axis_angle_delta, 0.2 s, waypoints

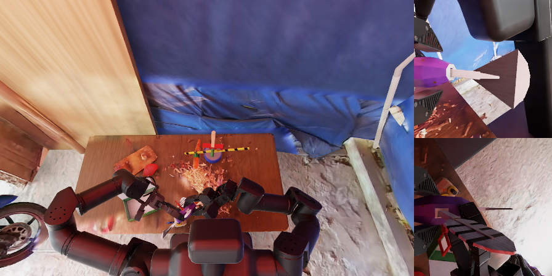R 219 104 197, -19 67 -72, 62 65 44, 44. L 185 134 195, -42 -82 -39, 39 22 -89, 59. Camera 64 8 1268, 45 1 -90, -1 -100 -1

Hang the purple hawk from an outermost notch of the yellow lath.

right position: 0.4 -1.2 0.3; rotation: 0.24 -0.95 -0.19 1.9; gripper: 0.0
left position: 0.4 0.9 0.3; rotation: 0.80 0.04 0.60 0.6; gripper: 5.9
